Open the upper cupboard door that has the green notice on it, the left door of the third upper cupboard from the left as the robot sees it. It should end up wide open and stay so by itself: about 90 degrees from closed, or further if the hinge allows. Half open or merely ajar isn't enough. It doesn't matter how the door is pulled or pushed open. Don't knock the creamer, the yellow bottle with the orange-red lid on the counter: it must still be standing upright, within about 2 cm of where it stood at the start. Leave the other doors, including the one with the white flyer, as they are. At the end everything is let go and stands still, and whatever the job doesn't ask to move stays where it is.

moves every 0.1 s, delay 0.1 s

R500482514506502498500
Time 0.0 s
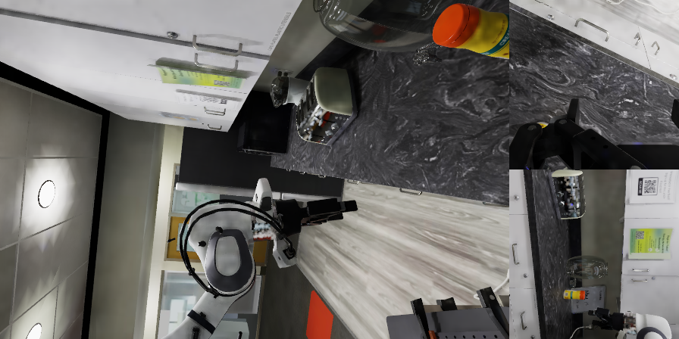C509 R373579317519597511404517521087e341482195

R500465528512504496500
R500449539518506494500
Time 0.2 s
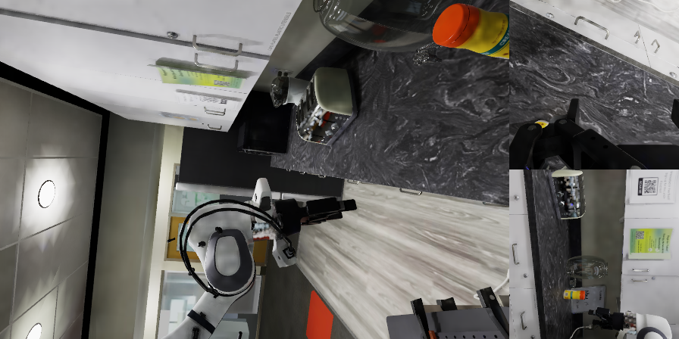C509 R373578318520597514404516522087e340482195

R501439544520507492500
R503436544521507491500
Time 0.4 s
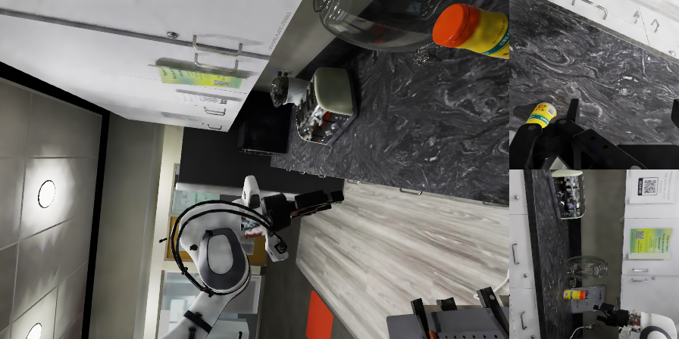C509 R372571325522595522405516526087e340482195

R505436544521508491500
R506437544520508491500
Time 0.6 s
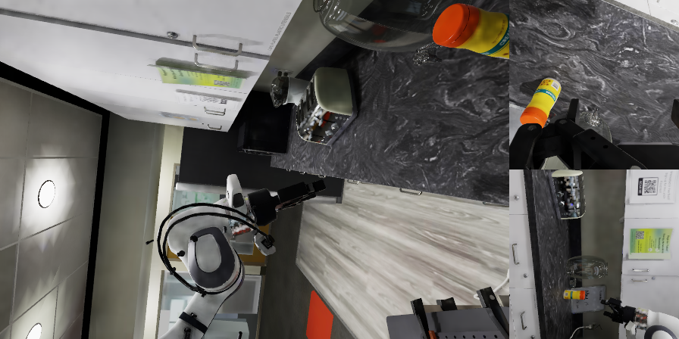C509 R372562332526591532406516530087e338483194

R506437544520508491500
R505437545520508491500
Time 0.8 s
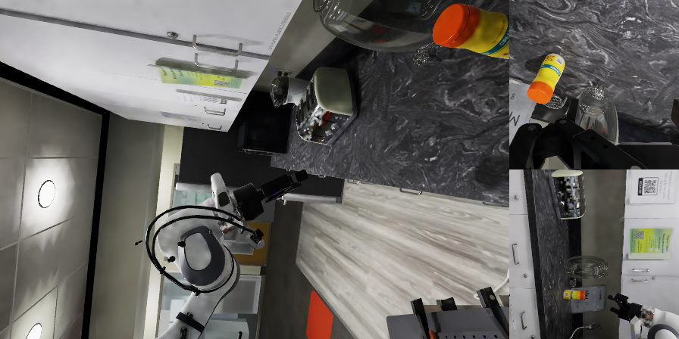C509 R372553338531586540408516535087e336483194

R505438547520508491500
R505439548520508492500
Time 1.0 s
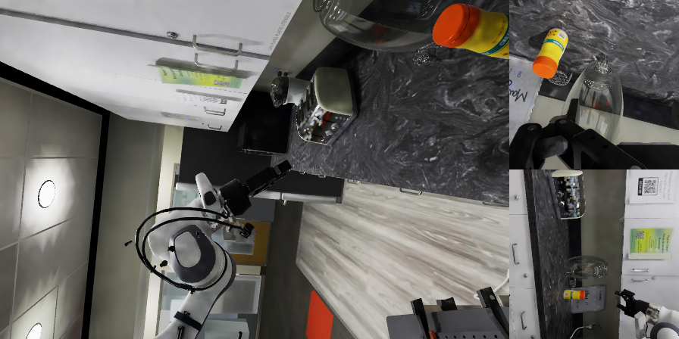C509 R372543344536580548410516540087e334483195

R505440550520508492500
R506440551520508493500
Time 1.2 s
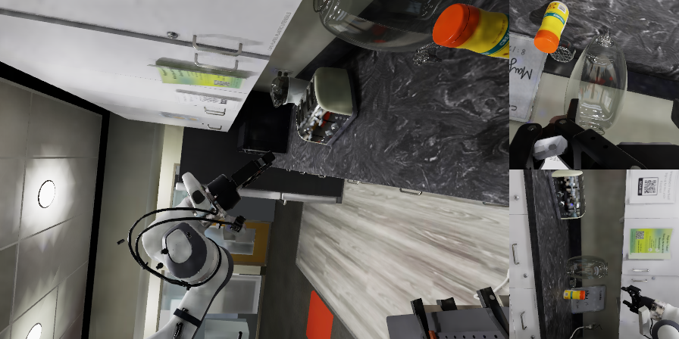C509 R372534350541573555412515545087e331482197

R505440551520508493500
R505439552521508493500
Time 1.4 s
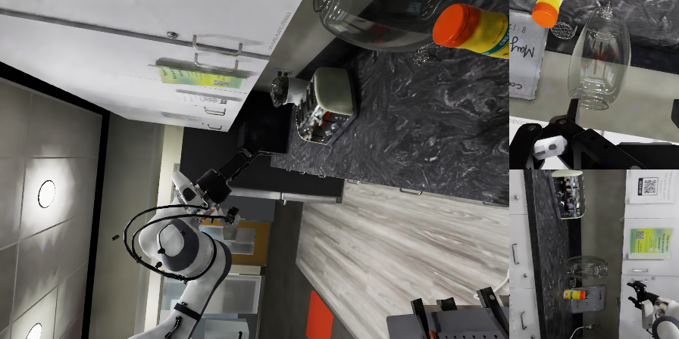C509 R372526357545565561414513549087e329482201

R505439552521508493500
R505438552521507493500
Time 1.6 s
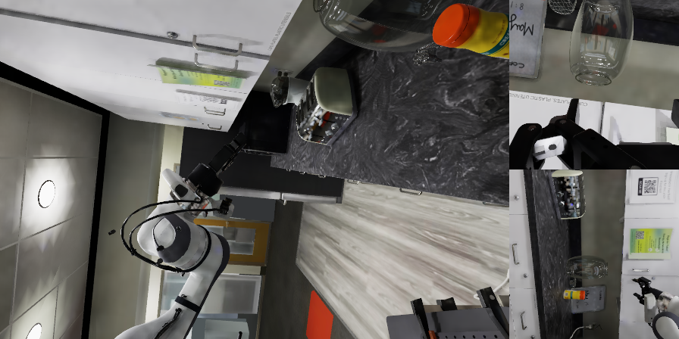C509 R372517364550556566416511554087e326481205

R504437552521507493500
R504436553521507493500
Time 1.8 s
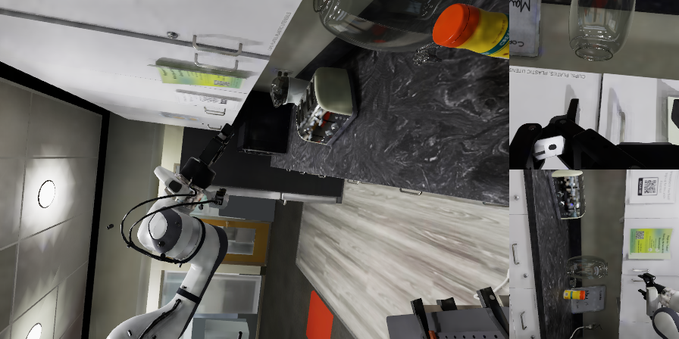C509 R372509370554547570419508558087e323481210

R504436553521507493500
R503453540515505495500
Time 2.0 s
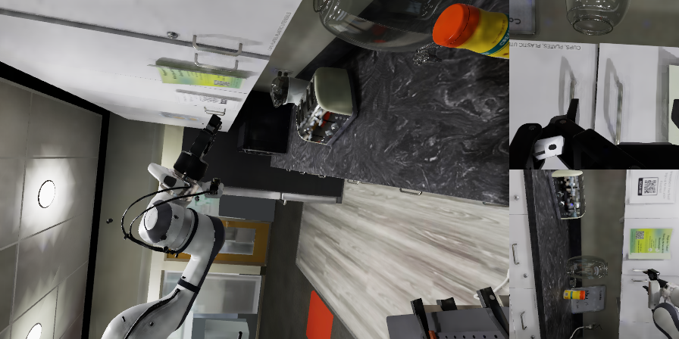C509 R372500377558538572421505561087e321481216

R503470526509502498500
R503483514505501499500
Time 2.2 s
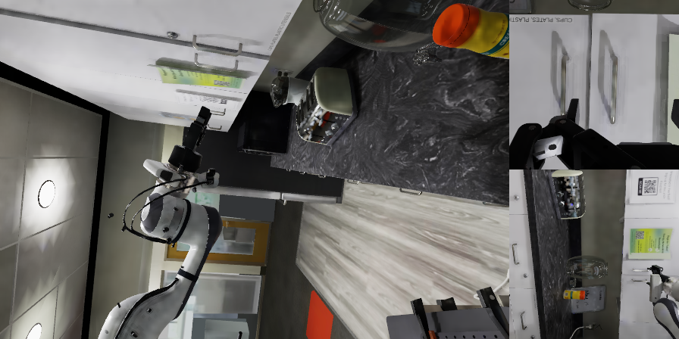C509 R372494383561531573423502564087e320481221

R503490508
R502493505
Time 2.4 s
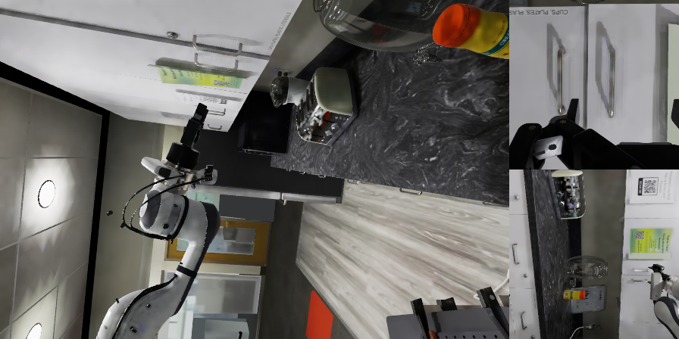C509 R372492384561529573423501564087e320481223

R502494505
R502495504
